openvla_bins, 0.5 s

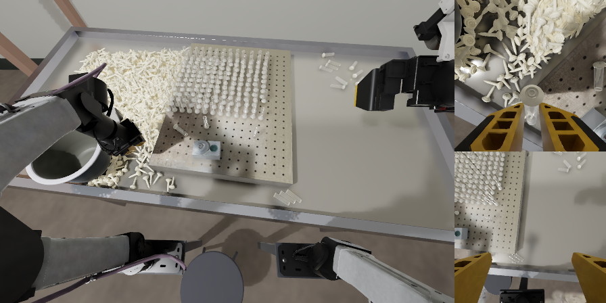R 288 -93 307, 3 -8 100, 100 3 -3, 94. L -280 -20 543, 4 24 97, 78 -61 12, 14. Camera 608, -1 -43 -90

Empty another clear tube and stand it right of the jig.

128 128 128 128 128 128 255 77 123 111 149 148 66 20
